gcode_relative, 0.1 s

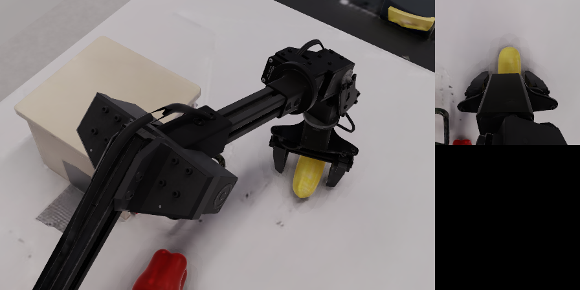R 445 -23 20, -3 0 -100, 30 -95 -1, 51. Camera 55 -185 615, 47 36 -80, 61 -79 0

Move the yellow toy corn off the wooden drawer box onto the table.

G91 G1 X-3.9 Y0.1 Z16.7 A0.0 B0.2 C0.0 S51.6
